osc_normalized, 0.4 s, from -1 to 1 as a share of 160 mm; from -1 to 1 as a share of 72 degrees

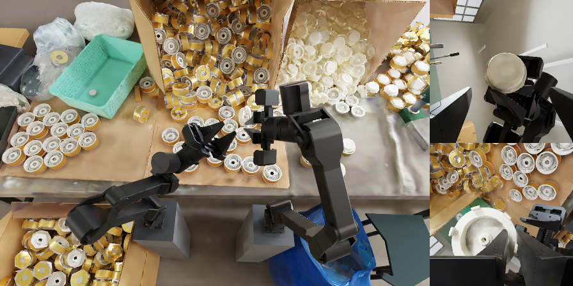R 184 -78 353, 47 55 -69, -81 -3 -58, 7. L 179 -23 336, 38 -78 50, -19 46 86, 78. Camera -196 4 940, 48 1 -88, 4 -100 1

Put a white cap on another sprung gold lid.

[-0.047, 0.005, 0.022, 0.025, 0.030, -0.027, 0.96, 0.000, 0.000, 0.000, 0.000, 0.000, 0.000, -0.80]
